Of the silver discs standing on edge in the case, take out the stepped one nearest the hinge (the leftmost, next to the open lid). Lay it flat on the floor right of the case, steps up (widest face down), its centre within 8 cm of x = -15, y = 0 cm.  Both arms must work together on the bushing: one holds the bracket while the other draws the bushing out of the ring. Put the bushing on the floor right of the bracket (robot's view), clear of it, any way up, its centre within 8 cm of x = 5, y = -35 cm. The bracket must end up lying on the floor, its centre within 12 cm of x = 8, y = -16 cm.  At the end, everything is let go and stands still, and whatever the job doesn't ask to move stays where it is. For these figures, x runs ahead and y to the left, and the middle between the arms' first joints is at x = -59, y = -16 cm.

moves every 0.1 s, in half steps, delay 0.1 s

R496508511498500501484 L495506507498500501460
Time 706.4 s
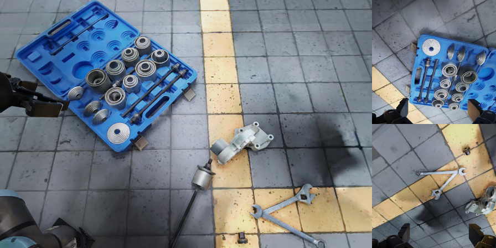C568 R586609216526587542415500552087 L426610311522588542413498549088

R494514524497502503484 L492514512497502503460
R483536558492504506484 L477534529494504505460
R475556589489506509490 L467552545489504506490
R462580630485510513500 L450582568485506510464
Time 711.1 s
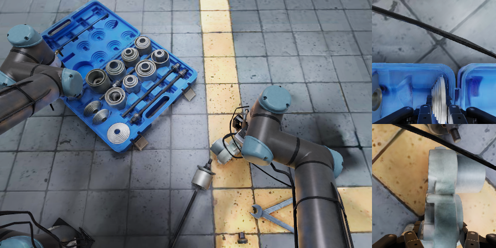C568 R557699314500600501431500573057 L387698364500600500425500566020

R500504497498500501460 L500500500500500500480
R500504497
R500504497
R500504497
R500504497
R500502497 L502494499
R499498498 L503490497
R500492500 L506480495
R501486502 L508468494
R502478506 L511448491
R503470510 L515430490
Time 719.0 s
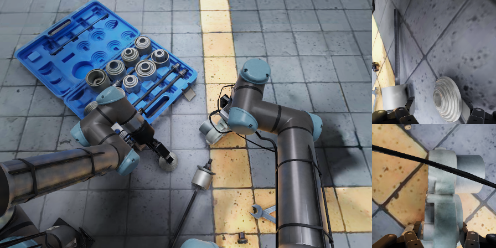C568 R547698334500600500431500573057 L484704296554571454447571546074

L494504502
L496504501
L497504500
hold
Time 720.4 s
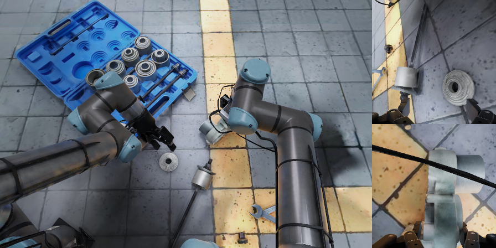C568 R547698334500600500431500573057 L486693303552571453427566519084

L618500630430408569500
L624504634428406570500
L627508634428406570500
L615508620433416563500
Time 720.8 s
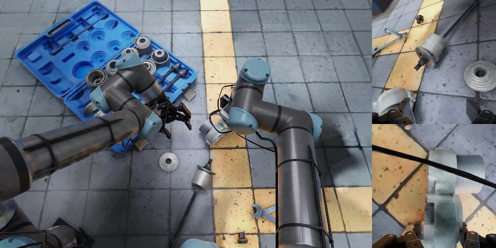C568 R547698334500600500431500573057 L501692321550571451414538467084

L605508608441424557500
L582506583453442544500
L561504561466456534500
L539504538478472521500
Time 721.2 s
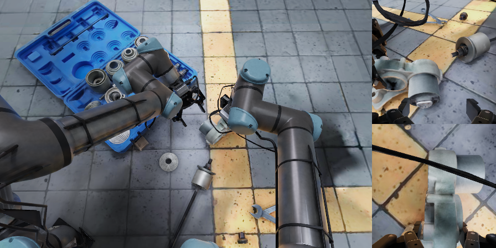C568 R547698334500600500431500573057 L512693332549571450422510439084

L523504522487484513500
L512502511492492506500
L507502505495496504500
L504502502
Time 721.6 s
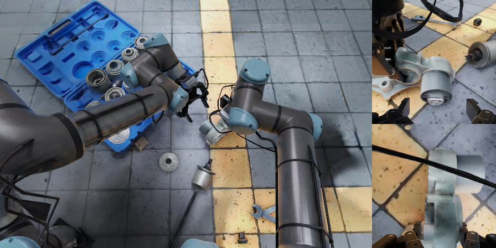C568 R547698334500600500431500573057 L516693336549571449427501431084

hold
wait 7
L506508492
L511518485
L525538471502502499500
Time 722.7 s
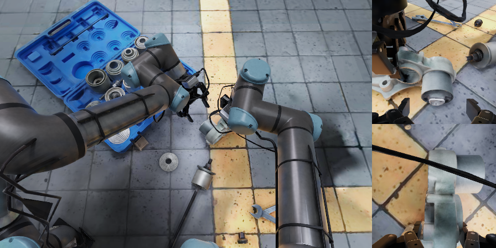C568 R547698334500600500431500573057 L517693336549571449428499431084

L535556458
L543566451
L546570449
L537558457
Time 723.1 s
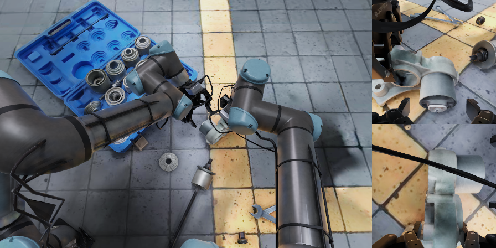C568 R547698334500600500431500573057 L521700331549571449427500431084

L529546466
L518530478500502500460
L510518487500502500460
L505510493500500500460
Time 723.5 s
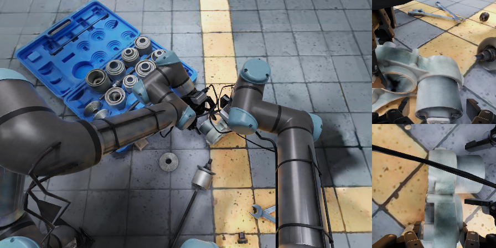C568 R547698334500600500431500573057 L524705327548571448427500432084

L502506496
L500504497500500500460
L499502498500500500460
L499502498500500500460
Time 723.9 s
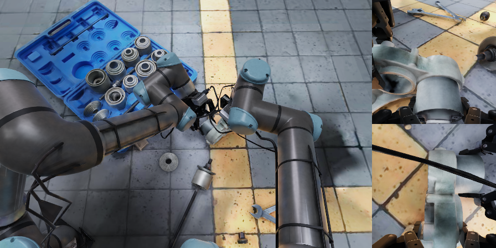C568 R547698334500600500431500573057 L525705327548571448427500432064

L499502498500500500460
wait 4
L494500505
L490500510
L483500520
L475500526
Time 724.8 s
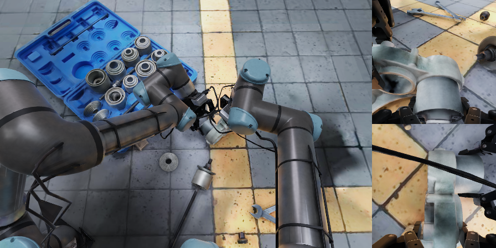C568 R546698334499600500431500573057 L524706327548571448427500432064

L465494539
L456490550
L462464545
L468442540
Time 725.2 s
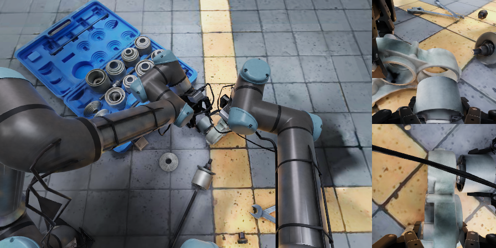C568 R547698334499600500431500573057 L521706330548571448427500432064

L477422529
L487406521
L492414515
L493428511
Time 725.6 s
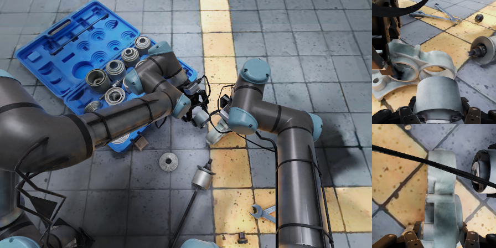C568 R547698334500600500431500573057 L517697334548571448427499432064

L496448508
L498466507
L499478506
L499484506
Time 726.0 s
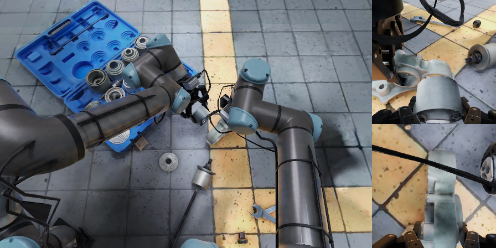C568 R547698334500600500431500573057 L517692334548571448427499432064

L499488506
L499490506
L499494506
L500494503
